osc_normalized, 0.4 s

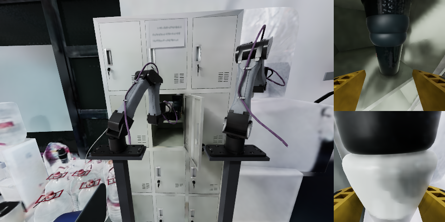R 428 -529 259, 96 -27 4, -27 -96 4, 83. L 438 -1 57, 87 -49 -6, -49 -87 0, 90. Camera -395 7 274, 97 5 -23, 5 -100 -3

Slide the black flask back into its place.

[0.033, -0.005, -0.093, -0.001, 0.002, -0.002, -0.55, 0.000, 0.000, 0.000, 0.000, 0.000, 0.000, -0.95]
